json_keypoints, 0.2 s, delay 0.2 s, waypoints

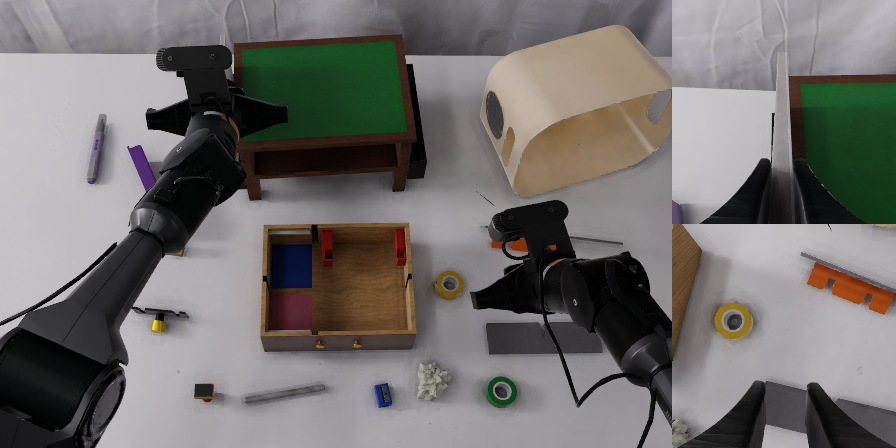R 335 -211 137, 40 11 -91, 24 -97 -1, 22. L 552 160 214, 82 7 -56, 8 -100 -1, 11. Camera -9 8 972, 45 1 -89, 2 -100 0
{"right": {"points": [287.9, -224.2, 246.2, 330.2, -191.1, 137.0, 340.4, -231.7, 136.6]}, "left": {"points": [452.8, 151.9, 281.4, 552.9, 144.6, 213.8, 550.5, 175.9, 214.1]}}

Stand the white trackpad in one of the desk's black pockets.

{"right": {"points": [287.4, -224.3, 245.9, 330.1, -191.3, 136.7, 340.4, -232.0, 136.5]}, "left": {"points": [453.0, 151.8, 263.4, 550.9, 150.9, 193.3, 549.2, 170.9, 193.4]}}
